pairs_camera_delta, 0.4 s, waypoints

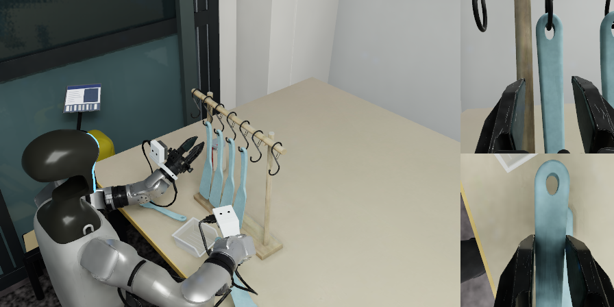R -15 255 1145, -23 28 93, 94 -18 28, 20. L -92 -32 1288, 69 -71 10, 57 46 -68, 32. Camera 957, 0 -82 -57

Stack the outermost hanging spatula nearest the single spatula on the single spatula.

R: position x=-3 y=+30 z=+8 rotation rx=-3.3 ry=-2.4 rz=-3.7 grip=-20 | L: position x=+19 y=-4 z=+7 rotation rx=+1.7 ry=-1.5 rz=-2.8 grip=+1
